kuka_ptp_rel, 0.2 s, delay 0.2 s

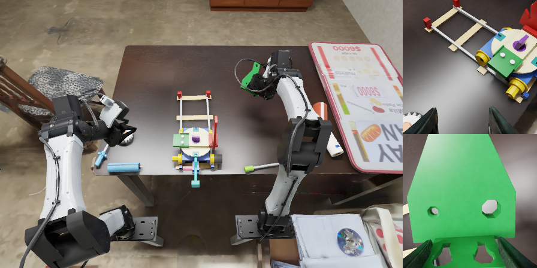R joints -4 114 103 -44 -15 19, 515 -244 179, 56 22 -80, -20 -90 -39, 52. L joints 19 69 66 -59 45 53, 290 226 248, 55 -56 -62, -71 -70 0, 42. Camera -98 -2 843, 51 -2 -86, -2 -100 2

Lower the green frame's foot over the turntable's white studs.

R: PTP_REL {A1 1.30, A2 -4.32, A3 -4.71, A4 6.57, A5 -6.06, A6 -7.81}
R: GRIP(11.2)
